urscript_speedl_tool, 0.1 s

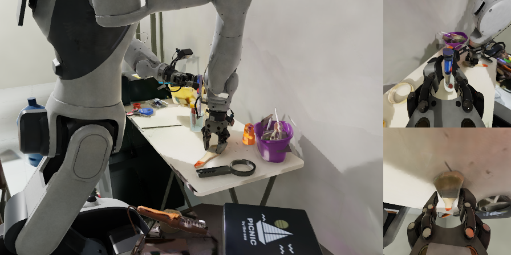R 76 525 985, -10 98 -15, 86 0 -51, 48. L 26 349 1205, 85 14 -51, -50 -10 -86, 17. Camera 536, 0 41 91, 100 0 0

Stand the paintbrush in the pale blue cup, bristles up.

speedl(in_tool([0.000, 0.000, 0.000, 0.00, 0.00, 0.00]), a=5) # right
rq_move(196) # right
speedl(in_tool([-0.075, -0.001, 0.014, 0.00, 0.00, 0.00]), a=5) # left
rq_move(255) # left
